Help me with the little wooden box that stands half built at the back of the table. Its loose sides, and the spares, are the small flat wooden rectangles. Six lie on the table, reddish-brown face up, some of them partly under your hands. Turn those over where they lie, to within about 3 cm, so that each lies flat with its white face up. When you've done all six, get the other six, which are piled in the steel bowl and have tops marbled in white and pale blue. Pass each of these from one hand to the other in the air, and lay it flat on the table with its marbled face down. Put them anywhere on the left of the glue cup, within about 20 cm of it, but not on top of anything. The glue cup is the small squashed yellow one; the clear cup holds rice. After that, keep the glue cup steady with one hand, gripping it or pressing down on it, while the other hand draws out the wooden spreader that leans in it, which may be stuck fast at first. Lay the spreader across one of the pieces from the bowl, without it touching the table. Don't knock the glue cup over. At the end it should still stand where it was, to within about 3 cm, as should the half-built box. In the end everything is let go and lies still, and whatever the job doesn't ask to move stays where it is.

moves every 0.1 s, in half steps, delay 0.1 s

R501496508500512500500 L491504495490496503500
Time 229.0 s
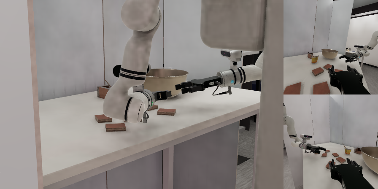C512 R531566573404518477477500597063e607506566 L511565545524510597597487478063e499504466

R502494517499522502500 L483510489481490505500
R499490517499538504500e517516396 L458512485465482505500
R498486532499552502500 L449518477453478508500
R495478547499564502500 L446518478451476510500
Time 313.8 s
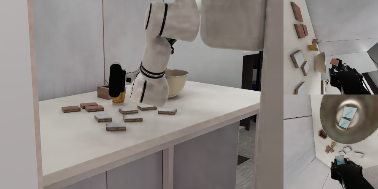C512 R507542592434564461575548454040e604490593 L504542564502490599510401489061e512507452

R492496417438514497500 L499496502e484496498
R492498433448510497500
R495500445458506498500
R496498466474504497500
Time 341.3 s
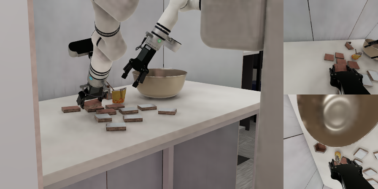C512 R486564594446584498560536429062e581495580 L456577556475568569590491542056e481491455

R497506500e499486520 L473518499484508513500
R498498506 L485516503492504507500
L499518502
L503512505
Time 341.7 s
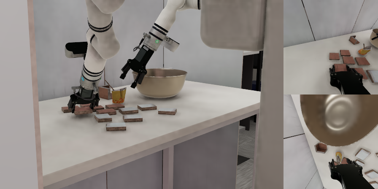C512 R486565595447585499560537429062e581494582 L451581556473572564592499539056e477488460

L505506504
Re503494510 L505502504
Re503494510 L503500502
hold
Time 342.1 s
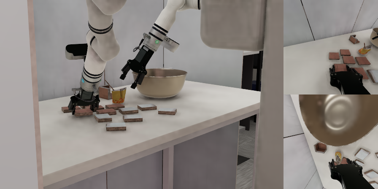C512 R486565595447585499561537430062e581493582 L452582556474572564592499539056e477489461

hold
hold
hold
L502500501500500500514
L503500500500500500507
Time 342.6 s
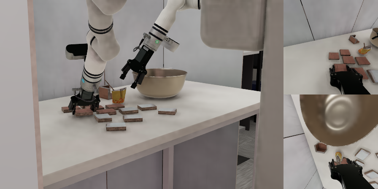C512 R486565594447585499561537430062e581493583 L452582556474572564592499538056e477489461

L501500498500500500505
hold
R498506499 L500490500499502502500
R495512496 L500480500
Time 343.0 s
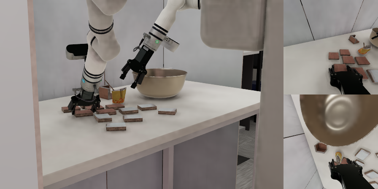C512 R486565595447585499561537430062e580493583 L452582556474572564592499538061e477488462

R489522494 L503462510488520516500
R485528493e483490502 L509450517478536528500
R483528492e480488502 L517442537470554538500
R480524499 L520448542465562541500
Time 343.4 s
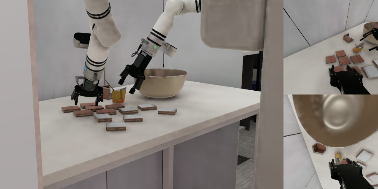C512 R484570594448585499561537430062e578492582 L455575558476576560597515519061e470477468

R481524498 L523448551466566539494
R482520493 L526450551467566538494
R485516493 L526452551471564533488
R487514494 L527456552472564532488e588390639
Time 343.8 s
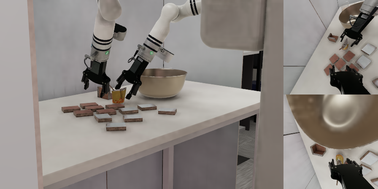C512 R481575594448585499561537430062e573490581 L461566566481585550585539466055e470454494

R491508495 L530462549476562527488e619412630
R495502496 L533462552478562524488
R497502498499498502494e497492508 L529472541477558523488
R497502498500500500494e497490510 L530478536479550517488e598496553
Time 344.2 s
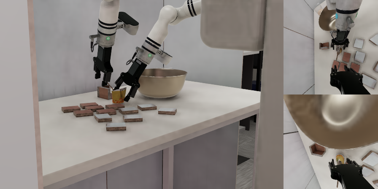C512 R480577593447585499561537430061e571489580 L466559575485590542553543427038e489439517

R498498503500502500488 L526488528484540513490
R497496500500498500488 L523494523488532508494
R500498500500498500488 L511500512493520505500
R499498502500500500488 L505502507498510503500
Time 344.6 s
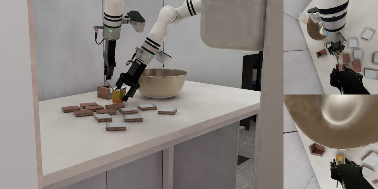C512 R479577593447585498561537430047e571488581 L470557581487592536528538412026e502440524

R500500500500500500488
R500502500500500500488
R500500500500500500488
R501500498500500500488
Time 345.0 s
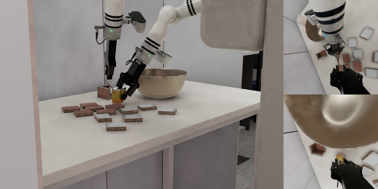C512 R479577593447585499561537430034e571488581 L471557582488593536525538411026e503440524

R501502498500500500488
R502502501500500500488
R502502501500500500504
hold
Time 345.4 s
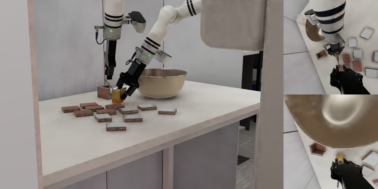C512 R479576593447585498561537430033e571488581 L471557582488593536525538411026e503441524

hold
L499508502
L498514506498496499500
L498526509500492497500
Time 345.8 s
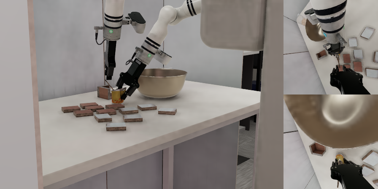C512 R479576593447585498561537430033e571488581 L470558582487593535526538411026e503442524

L500534513500494497500
L501534506
L501528506
L499518504
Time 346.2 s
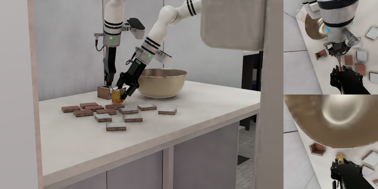C512 R479576593447585498561537430033e571488581 L470564584488593535530537412026e504450524

L502512501
L500506500500500500474
L500504500500500500474
L499500502500500500485
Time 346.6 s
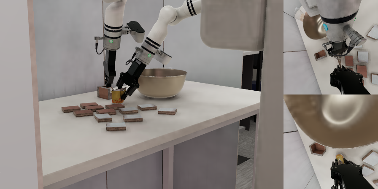C512 R479576593447585498561537430033e571488581 L470566585488593535530537412011e504453524

L499500502500500500492
L499500502502500501492
L499500502502500501492
L498498499
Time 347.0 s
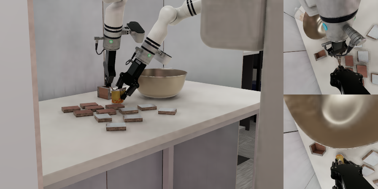C512 R479576593447585499561537430033e571488581 L470566585487593535529537412008e504453524

L498496499
L495492496
L492488494
L486478492
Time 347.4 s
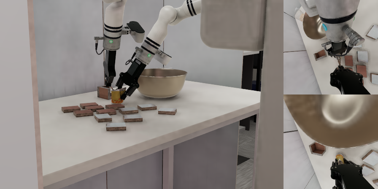C512 R479576593447585498561537430033e571488581 L470566584488593535530537412008e503452524

R503502505 L480470489
R508504509 L471458485e473452492
R514508511 L462448483e469442488
R519514515 L457444484
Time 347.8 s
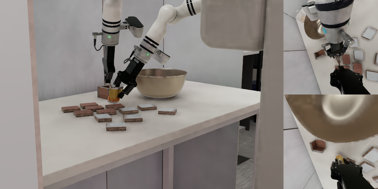C512 R477575591445584497561538430033e571488581 L469561581489593534530536412007e500445523

R517512514 L462448487
L479460491
L483468492
L491478495
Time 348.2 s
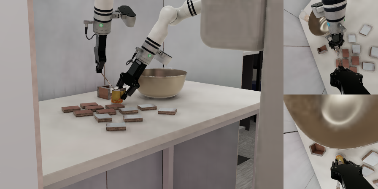C512 R479577593447585499561537430032e571488581 L463552577487593535530537412007e496436521

L494486498
L500494500
hold
hold
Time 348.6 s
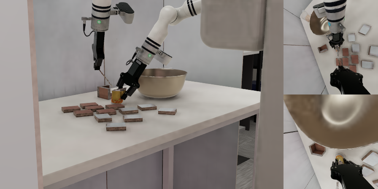C512 R479577593447585499561537430032e571488581 L462550577487593535530537412007e495434519

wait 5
R500500500500500500531 L496494486508484493493
R500500500500500500531 L492488471517470488493
R497496500499500502522 L479510443526448480493
R494496501499500502505 L473532425535432472493
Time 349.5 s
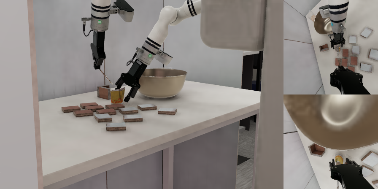C512 R480577593448585498561536430060e571489581 L462549573488590541544542421007e488433512

R503486500 L466554411535428466493
R508474499 L459560414536430465493
R527464504 L468570415534436463493
R538456507 L476574417531442461493
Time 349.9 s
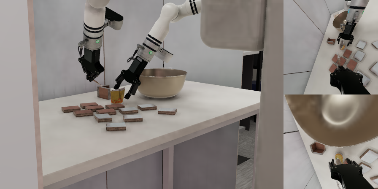C512 R481573592447585498561536429062e575489583 L457558560485580558582543462007e463452477

R541456510e551494538 L484572431527452463494e541622372
R541458510e547490535 L494566444525460466494
R537460511 L501556460521470471494
R537464509 L504550470518474474494
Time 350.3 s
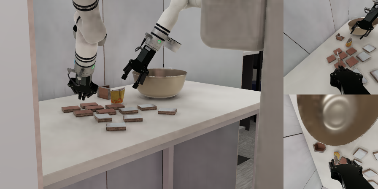C512 R488564593447585498561536430062e584489590 L453571547483571569597525499007e470476452

R531472507 L504532485512482484494
R525478507 L508520493506490489494
R516486505 L507508501502496494494
R509492505 L503504500
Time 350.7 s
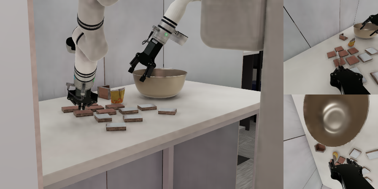C512 R494558593447585498561536430062e590488593 L453576545482567572598514511007e477485446

R503496502
L503502500
L503502500
L504502501
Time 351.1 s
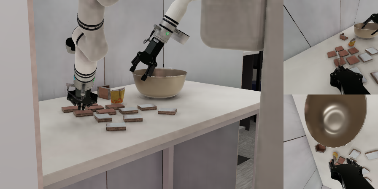C512 R495558594447585498561537430062e591488593 L453576545482567572598514511007e477485446

hold
hold
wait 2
L500506500
L500512500
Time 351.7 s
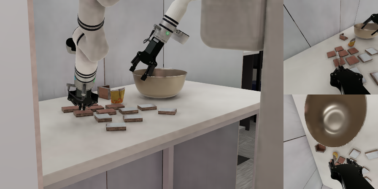C512 R495558594447585498561537430062e591488593 L453577545482567572598513512007e477485447

L502516501
L500520503
L500516503
L502508504
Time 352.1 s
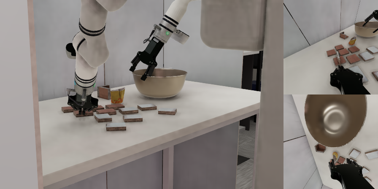C512 R495558594447585498561537430062e591488593 L453580545482568572598513512007e479488448

L502502501502502501516
L500502500502502501516
L500502500500500500513
hold
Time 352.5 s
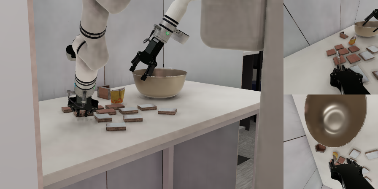C512 R495558594447585498561537430062e591488593 L453581545482567572598513512020e480489448

L502492497
L502486491
L500480474
L502472466
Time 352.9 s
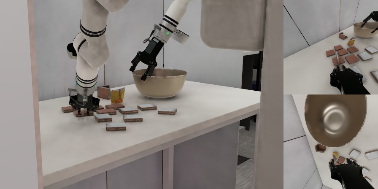C512 R495558594447585498561536430062e591488593 L454579544483567572599513511021e479487446

L496452456499500502540
L491436450499500502540
L482434439499498502528
L478438434499498502509
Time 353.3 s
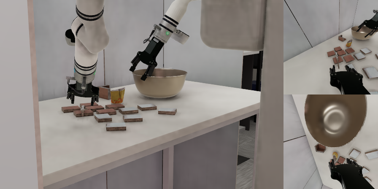C512 R495558594447585498561536430062e591488593 L455568536483566573599513511057e477478436

L476450440
L480460448
L486474466
L491486480
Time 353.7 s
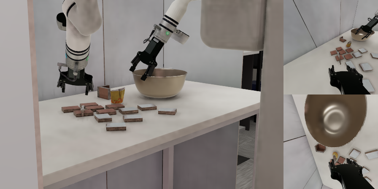C512 R495558594447585498561536430062e591488593 L451559525482567572598514512061e477468428

L496494492
L498498496
hold
hold
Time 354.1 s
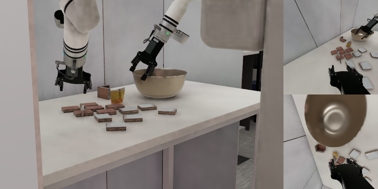C512 R495558594447585498561536430062e591488593 L450558524482567572598514512061e477466426

hold
hold
hold
hold
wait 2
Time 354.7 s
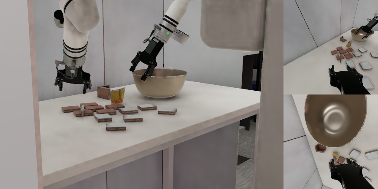C512 R495558594447585498561536430062e591488593 L450558524482567572598514512061e477466426

hold
hold
hold
hold
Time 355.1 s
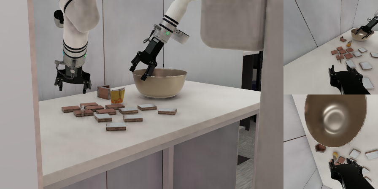C512 R495558594447585498561536430062e591488593 L450558524482567572598514512061e477466426

hold
hold
hold
hold
